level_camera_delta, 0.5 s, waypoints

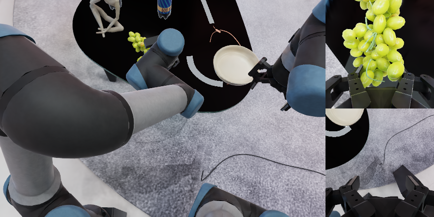R 288 561 301, 1 100 1, 74 0 -68, 85. L -1 811 547, -13 94 30, 94 2 35, 55. Camera 882, 2 90 43, 100 -2 0

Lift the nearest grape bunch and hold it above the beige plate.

R500500500 L502478502501500500460
